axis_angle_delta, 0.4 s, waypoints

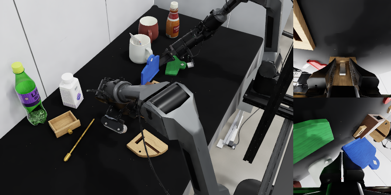R 387 -180 49, 57 63 -53, -28 75 59, 0. L 362 73 29, -1 -50 -87, 100 -3 1, 36. Camera -2 635 787, 33 -61 -72, -88 -48 0

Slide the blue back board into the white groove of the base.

right position: -0.4 1.1 0.3; rotation: 0.01 0.46 -0.89 0.1
left position: 0.0 -0.5 0.0; rotation: -0.71 -0.14 -0.69 0.8; gripper: 0.1
